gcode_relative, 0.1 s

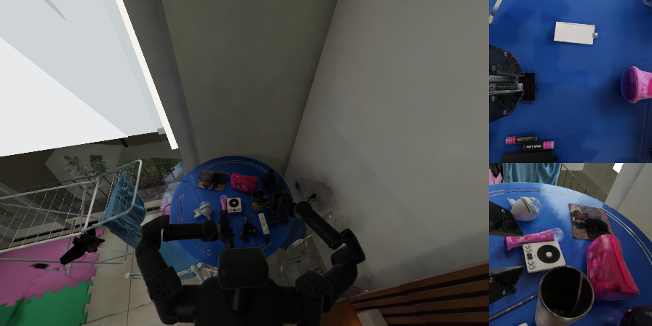R 517 -82 228, 44 54 -72, 0 -80 -60, 39. L 347 83 35, 7 -2 -100, 21 -98 4, 19. Camera -54 -2 1260, 65 0 -76, 2 -100 2

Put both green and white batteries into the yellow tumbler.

T1 G91 G1 X-18.1 Y6.5 Z-0.4 A6.9 B-1.5 C-3.0 S48.1
T2 G91 G1 X5.3 Y-2.6 Z15.9 A-5.7 B-2.8 C1.4 S0.0
